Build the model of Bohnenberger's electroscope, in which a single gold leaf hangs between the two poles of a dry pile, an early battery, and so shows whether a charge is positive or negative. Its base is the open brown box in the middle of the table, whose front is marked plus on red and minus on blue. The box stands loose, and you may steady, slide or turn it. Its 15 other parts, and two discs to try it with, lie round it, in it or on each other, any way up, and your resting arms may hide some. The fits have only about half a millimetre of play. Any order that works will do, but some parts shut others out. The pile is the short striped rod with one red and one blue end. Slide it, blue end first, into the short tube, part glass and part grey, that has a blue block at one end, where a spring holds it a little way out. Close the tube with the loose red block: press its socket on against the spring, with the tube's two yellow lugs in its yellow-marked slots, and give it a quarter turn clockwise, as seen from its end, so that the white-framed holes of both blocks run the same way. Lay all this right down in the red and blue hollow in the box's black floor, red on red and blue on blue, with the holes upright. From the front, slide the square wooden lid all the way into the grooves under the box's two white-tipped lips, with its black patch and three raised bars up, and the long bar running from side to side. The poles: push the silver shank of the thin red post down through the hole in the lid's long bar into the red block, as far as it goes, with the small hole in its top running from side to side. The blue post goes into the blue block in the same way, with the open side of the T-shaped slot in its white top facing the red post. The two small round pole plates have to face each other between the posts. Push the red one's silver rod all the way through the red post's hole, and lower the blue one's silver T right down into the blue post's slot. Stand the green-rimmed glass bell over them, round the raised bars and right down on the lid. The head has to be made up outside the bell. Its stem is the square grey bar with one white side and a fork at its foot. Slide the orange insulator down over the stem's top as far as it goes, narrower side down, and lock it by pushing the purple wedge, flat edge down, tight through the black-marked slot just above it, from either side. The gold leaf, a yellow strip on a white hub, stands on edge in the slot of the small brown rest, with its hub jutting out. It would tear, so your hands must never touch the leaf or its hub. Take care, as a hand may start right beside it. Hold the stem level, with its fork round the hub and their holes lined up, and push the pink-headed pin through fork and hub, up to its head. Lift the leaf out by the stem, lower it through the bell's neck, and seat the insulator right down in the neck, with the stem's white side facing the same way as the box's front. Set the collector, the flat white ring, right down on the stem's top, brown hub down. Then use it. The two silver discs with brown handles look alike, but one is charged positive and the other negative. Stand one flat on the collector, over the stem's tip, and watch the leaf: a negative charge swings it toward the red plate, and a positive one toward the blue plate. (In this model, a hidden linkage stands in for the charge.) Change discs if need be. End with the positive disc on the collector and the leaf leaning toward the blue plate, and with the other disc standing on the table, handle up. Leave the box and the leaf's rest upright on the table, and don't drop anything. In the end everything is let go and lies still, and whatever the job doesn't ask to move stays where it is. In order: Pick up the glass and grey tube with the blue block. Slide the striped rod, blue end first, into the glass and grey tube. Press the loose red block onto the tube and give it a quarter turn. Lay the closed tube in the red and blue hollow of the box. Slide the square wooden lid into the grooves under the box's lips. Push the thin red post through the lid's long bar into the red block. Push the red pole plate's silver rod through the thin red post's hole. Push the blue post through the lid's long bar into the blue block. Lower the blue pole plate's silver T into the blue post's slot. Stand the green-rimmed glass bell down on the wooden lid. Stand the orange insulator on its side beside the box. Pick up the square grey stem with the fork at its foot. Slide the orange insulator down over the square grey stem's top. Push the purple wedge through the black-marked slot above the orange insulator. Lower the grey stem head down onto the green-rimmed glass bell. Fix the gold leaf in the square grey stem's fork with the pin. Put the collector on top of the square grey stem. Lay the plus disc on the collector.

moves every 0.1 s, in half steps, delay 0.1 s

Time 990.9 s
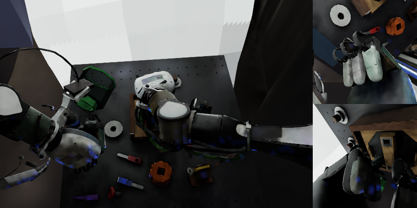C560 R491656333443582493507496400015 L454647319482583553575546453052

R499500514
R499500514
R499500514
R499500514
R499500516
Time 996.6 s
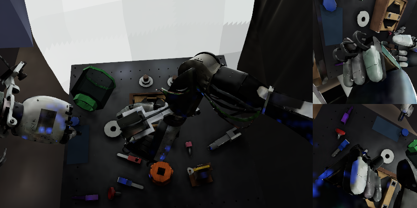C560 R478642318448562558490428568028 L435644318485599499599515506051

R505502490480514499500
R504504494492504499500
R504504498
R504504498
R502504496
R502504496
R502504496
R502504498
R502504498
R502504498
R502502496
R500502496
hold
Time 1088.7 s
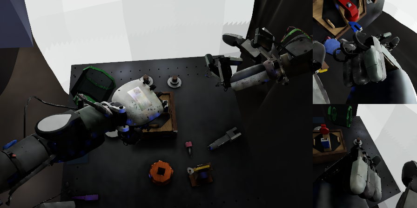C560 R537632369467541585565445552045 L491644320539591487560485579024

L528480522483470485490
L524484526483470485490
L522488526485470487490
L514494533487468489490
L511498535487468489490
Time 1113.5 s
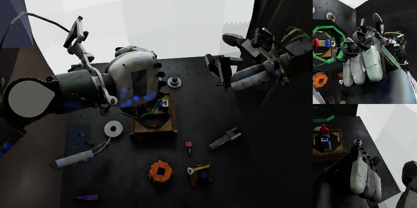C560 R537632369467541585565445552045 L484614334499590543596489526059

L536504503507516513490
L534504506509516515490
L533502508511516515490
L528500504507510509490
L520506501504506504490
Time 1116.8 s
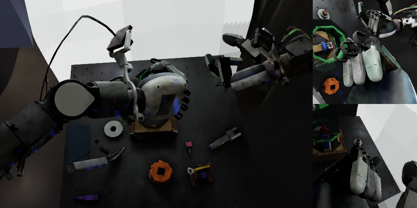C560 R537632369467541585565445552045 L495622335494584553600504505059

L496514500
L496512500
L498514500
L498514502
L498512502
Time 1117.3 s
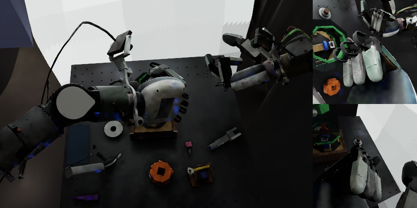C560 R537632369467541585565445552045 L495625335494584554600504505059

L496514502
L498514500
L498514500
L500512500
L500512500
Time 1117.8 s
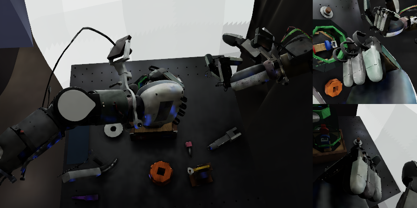C560 R537632369467541585565445552045 L494628335494584553600504505059

L502516500
L500516500
L500510500
L500504500
hold
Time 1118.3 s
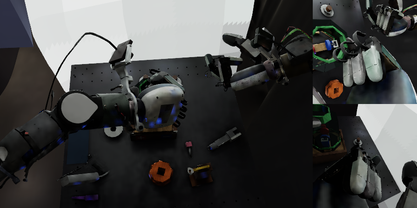C560 R537632369467541585565445552045 L495631335493584553600504505059

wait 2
L498504502
L498508500
L498512500
L500512500
L500512500
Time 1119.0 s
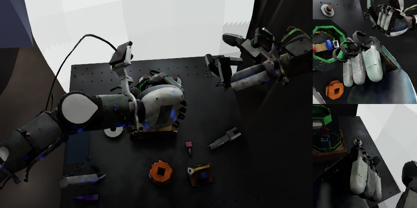C560 R537632369467541585565445552045 L495632335494584553600504505058

L500512500
L500512498
L500512500
L500512500
L500512500
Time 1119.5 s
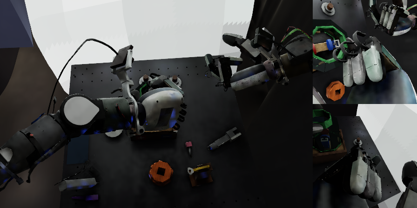C560 R537632369467541585565445552045 L495635335494584553600504505058

L500508500
L500506500
L500506500
L500506500
L500506500
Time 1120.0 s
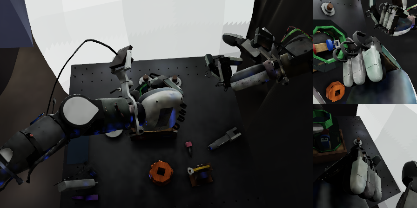C560 R537632369467541585565445552046 L495635335494584553600503505058

L500506500
L500506500
L500506500
L500506500500500500525
L500506500500500500525
L500506500498500500517
L500506498498502500511
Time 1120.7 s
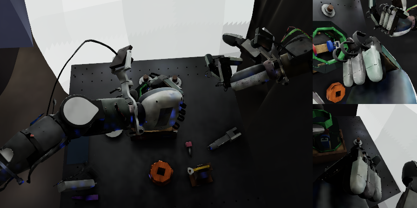C560 R537632369467541585565445552046 L495635336494584554600503506069

L500506498498502500507
L500506496498500502505
L500506496498500502505
L502506494
L502506494
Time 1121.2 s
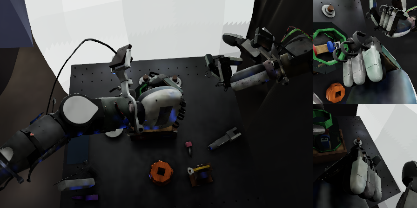C560 R537632369467541585565445552046 L495635336494584554600503506073

L500506496
L500506496
L500476494498504500500
L501448490
L504432474502520498500
L507430462506534496500
L502448450502538496500
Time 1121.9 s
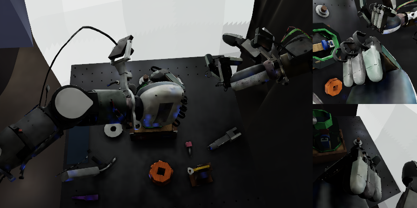C560 R537632369467541585565445552046 L496624332502583555600503493074

L498458448502538496500
L498468448502540496500
L498476448502540496500
L500492450500540498500
L498506450500538498500
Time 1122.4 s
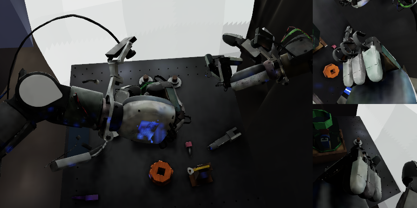C560 R537632369467541585565445552046 L498616319524581554591500459074

L500532448500538498500
L500554446500540498500
L497574454498534502500
L501578458496530502500
L503576462498528500500
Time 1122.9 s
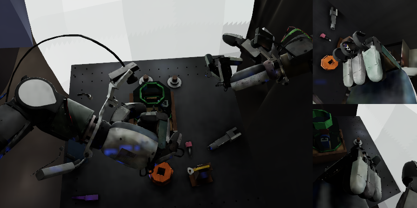C560 R537632369467541585565445552046 L499625310541577548576501435074

L503578460498526500500
L503580460496526502500
L505578460496528502500
L507570464496526500500
L506562468496520502500
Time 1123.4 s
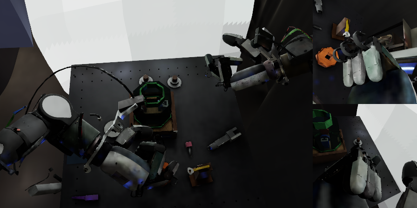C560 R537632369467541585565445552046 L500641302552576540559501420074

L504552474498516502500
L504542478498514500500
L501526486496508500500
L501522492
L500522494
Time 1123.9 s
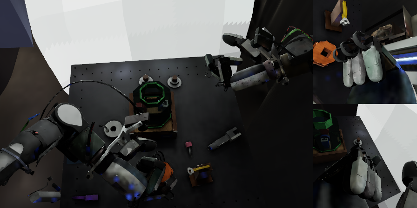C560 R537632369467541585565445552046 L500651298556576534551501414074

L500522494
L498522494
L498520496500502502500
L500520496
L500518496
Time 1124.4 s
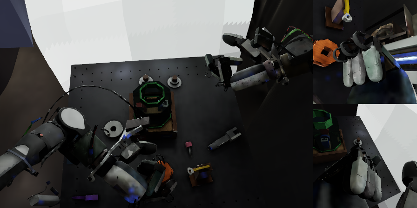C560 R537632369467541585565445552046 L501655297556576533550501413074

L500514496
L498508496
L498502496
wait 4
L496518498496502500500
L496530498
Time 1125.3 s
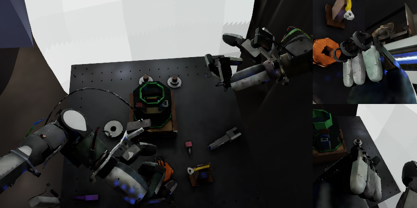C560 R537632369467541585565445552046 L501657297556576533549501413074

L496528498
L500524498
L500522500
L500522498
L500520498
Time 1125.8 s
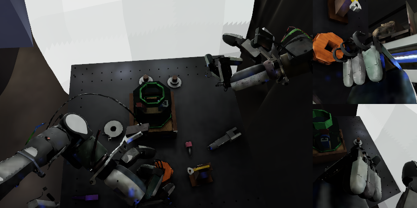C560 R537632369467541585565445552046 L500663297556576532549500413074

L500518498
L502516500
L502516500
L500510500498500498485
L496506498498500498485
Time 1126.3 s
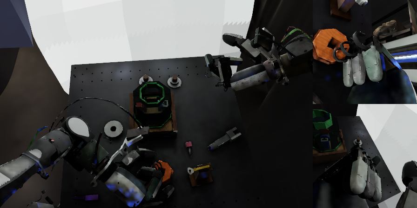C560 R537632369467541585565445552046 L500666297557576532549500413073

L496506498498500500486
L498504496498500502491
L500504496498500502495
L500504496
L498504496
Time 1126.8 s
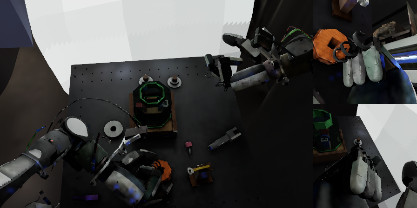C560 R537632369467541585565445552046 L499666298557576532550499413059

L498504496
L498504496
L498504496500502502494
L500504496500502500494
L498502498
L500502498
L500502496
L502502496
L502502496500500502495
L500502496500500502495
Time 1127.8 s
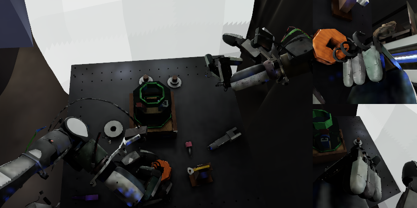C560 R537632369467541585565445552046 L499666297557576532550499413056

hold
hold
hold
L500502498500502500460
hold
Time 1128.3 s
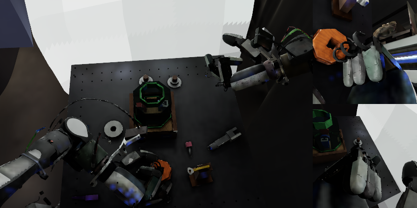C560 R537632369467541585565445552046 L499666297557576532550499413055

hold
hold
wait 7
R496502478509490491500 L496474500494496502490
R491502455519480481500 L494448502490492503490
R488498441524476480500 L492444503482486501490
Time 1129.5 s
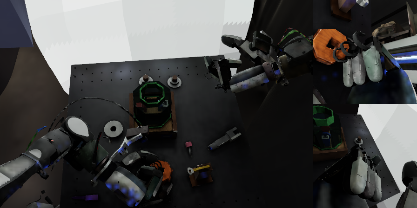C560 R536633366465539585560440552046 L499665296554579529550497414055

R490492439525476482500 L487450511478476500490
R491490437527476484500 L483468513474474502490
R489490433527476484500 L483476511474476502490
R489488433527478486500 L485478513474474502490
R487486431529476486500 L485478509472474502490
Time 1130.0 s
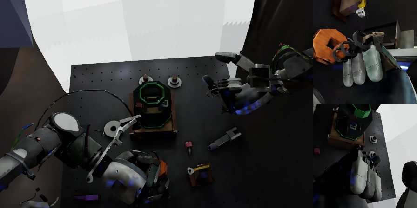C560 R532632351452526584538420547046 L496659297546587518565481427055

R491488435529476486500 L483478509472474502490
R494492441531478486500 L483480511474474504490
R498498450531480486500 L483480513474474504490
R500502452531480484500 L483480513474474502490
R503504458531482484500 L483480513474474502490
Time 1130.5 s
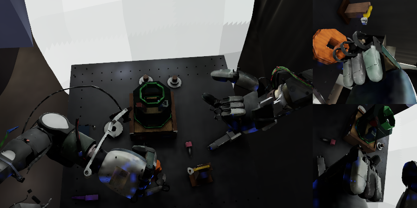C560 R530632337438512578518406529046 L492657297538592503580469449055

R505506462531482484500 L483484513474474504490
R508510471531482484500 L485484513474474504490
R510514473529482482500 L485484513474474502490
R512516477529482482500 L485484513474474502490
R512516479529480482500 L483486513472474504490
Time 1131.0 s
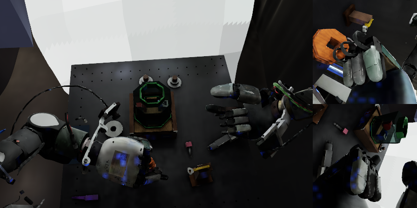C560 R531634328426501567499400501046 L488655298534593483590463479055

R515518483529482482500 L483488513474474504490
R515518485529482482500 L485488515474472504490
R515518485529480482500 L485490515474472504490
R513516485529480482500 L485490513474474504490
R511514485527480482500 L483492513474474504490
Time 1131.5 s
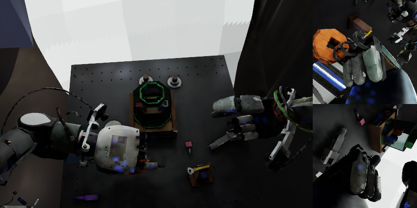C560 R534638325416499554487404477046 L485655299533588467594467505055

R511514481527476482500 L485492513474474504490
R509512481527476484500 L485492515474474504490
R509512481527476484500 L483494515474474504490
R508512479527476484500 L485494515474472504490
R508512479525476484500 L483494515474472504490
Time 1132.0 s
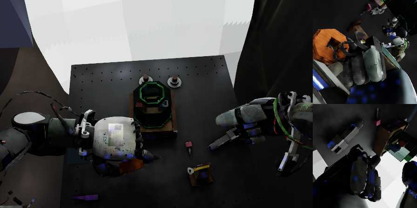C560 R536642320406502534480417448046 L482655299537578450591478534055

R508510475525474484500 L483496515474472504490
R506508474525472486500 L483496515474474504490
R506508476525472486500 L483496515474474504490
R506508478525474486500 L481498515473474506490
R505508482521478490500 L485508513484480503490
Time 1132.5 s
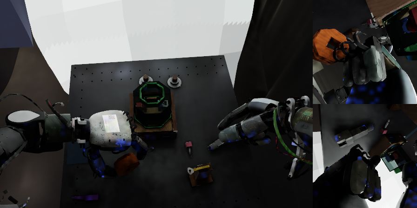C560 R537644315401509514484432429046 L479656300544567440584494554055

R503506486515482493500 L491516513494488502490
R503504490511486493500 L495516508496492500490
R502502494508490495500 L500514506496496500490
R502502496508492495500 L502510506496496498490
R504502494515484493500 L502504506
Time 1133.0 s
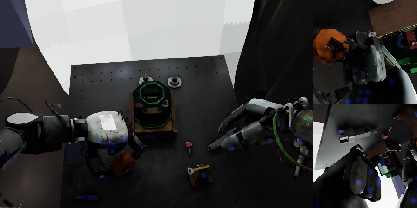C560 R538646313401516501490442419046 L476661301547564439579501561055

R507506492521476488500 L502496506
R508506497525472488500 L502492506
R508506499525472488500 L502492506
R506502500515486493500 L502492506
R504502502506496496500 L502492506
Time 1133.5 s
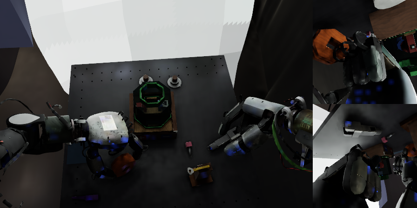C560 R539647312405526485503458409046 L476661301547564439579501561055

L502492506
L502492506
L502492506
L500494504
L500496502
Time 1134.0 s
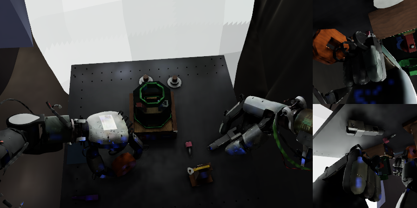C560 R540647312405527485503459409046 L477661302548563439579500562055

hold
hold
R506502502510488495500
R510504507521478490500
R511504515525474488500
R513506519527474486500
